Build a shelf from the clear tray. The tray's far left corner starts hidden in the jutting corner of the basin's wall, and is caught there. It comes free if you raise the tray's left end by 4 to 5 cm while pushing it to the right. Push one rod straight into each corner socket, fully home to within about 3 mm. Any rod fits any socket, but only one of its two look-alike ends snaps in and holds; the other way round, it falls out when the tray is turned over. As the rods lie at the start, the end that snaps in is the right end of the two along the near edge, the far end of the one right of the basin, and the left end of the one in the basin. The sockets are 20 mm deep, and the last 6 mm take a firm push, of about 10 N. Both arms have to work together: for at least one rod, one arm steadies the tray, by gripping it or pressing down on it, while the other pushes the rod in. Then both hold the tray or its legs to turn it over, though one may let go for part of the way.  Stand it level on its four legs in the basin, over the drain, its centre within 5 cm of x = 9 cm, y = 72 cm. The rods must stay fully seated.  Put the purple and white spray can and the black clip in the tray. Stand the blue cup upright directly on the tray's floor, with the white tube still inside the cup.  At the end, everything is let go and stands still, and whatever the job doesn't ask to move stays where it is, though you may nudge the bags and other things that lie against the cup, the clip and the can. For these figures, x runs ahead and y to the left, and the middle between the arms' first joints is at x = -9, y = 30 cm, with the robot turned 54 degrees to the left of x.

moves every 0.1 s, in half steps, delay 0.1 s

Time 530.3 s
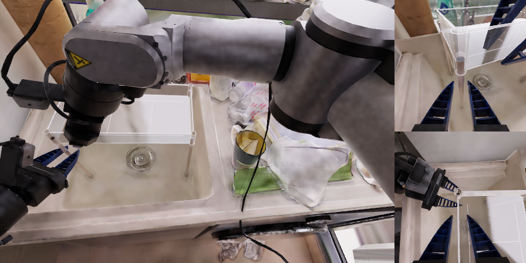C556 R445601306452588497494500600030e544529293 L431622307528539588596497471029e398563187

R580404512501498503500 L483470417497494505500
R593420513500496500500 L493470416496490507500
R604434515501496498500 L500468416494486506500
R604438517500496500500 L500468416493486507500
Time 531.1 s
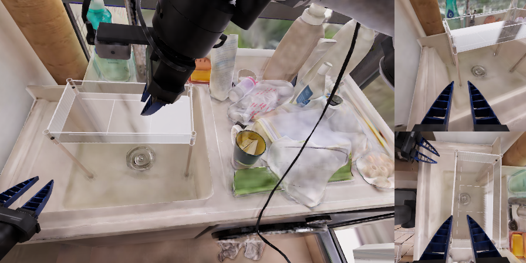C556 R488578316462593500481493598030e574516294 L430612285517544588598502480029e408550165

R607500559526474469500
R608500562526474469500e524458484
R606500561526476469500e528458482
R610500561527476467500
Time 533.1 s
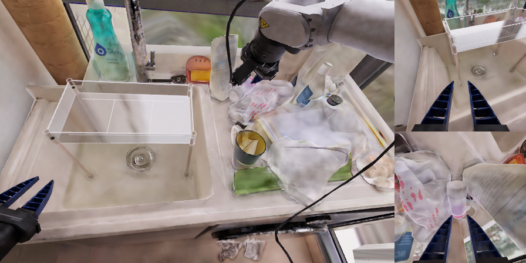C556 R558607377509592537431479569030e579524293 L430612285517544588598502480029e408550165

R491500499
R491500499
R491502499
R491502499
R491500499
R491500499
R491502499
R491502499
R491500499
R491500499
R491502499
R492500498
R491500499
R493500500
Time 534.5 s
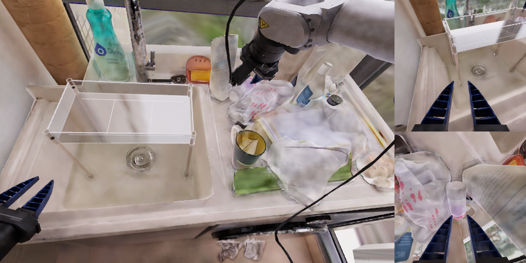C556 R558607377508592537431479569030e579525293 L430612285517544588598502480029e408550165

R496500500
R493500500
R493500500
R493500500
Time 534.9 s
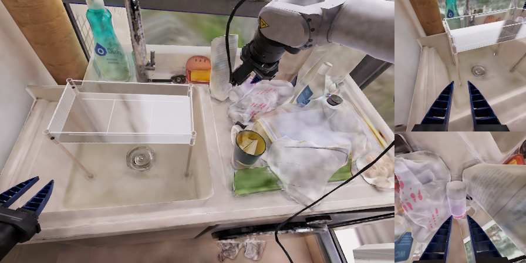C556 R558607377509592537431479569030e579525293 L430612285517544588598502480029e408550165

R491502499
R491502499
R489510498499498502529
R489518498500498500529
R492522498500496500516
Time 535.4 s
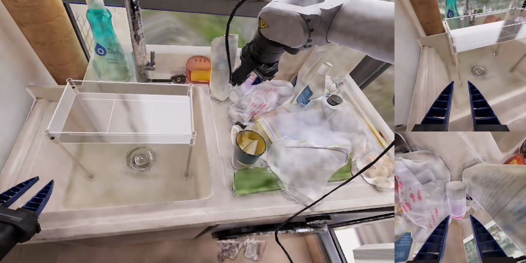C556 R558608378509592537430479569057e579525293 L430612285517544588598502480029e408550165

R494522499
R494522499
R493522500
R494522501499498502500
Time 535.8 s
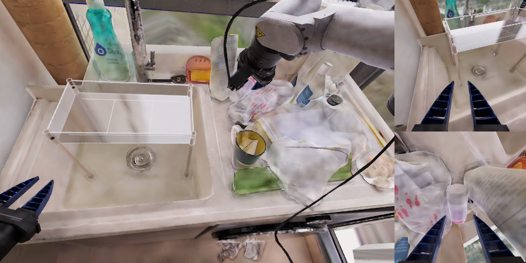C556 R557612378508592537429479568059e578527293 L430612285517544588598502480029e408550165

R494520501
R493520503
R492522505
R492522505
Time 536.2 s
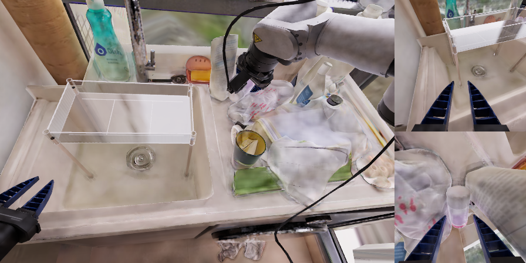C556 R558616379508592537429479567059e576530293 L430612285517544588598502480029e408550165

R493520503
R492520505
R495522504
R496524502
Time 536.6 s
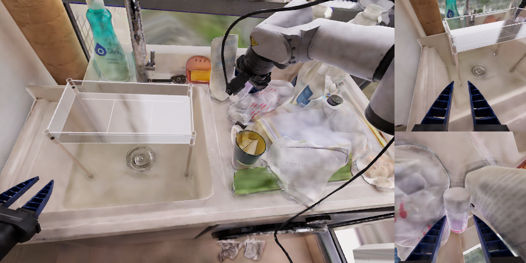C556 R558619380508592538429479567059e574533294 L430612285517544588598502480029e408550165

R496524502
R496524500
R496522500
R495522497
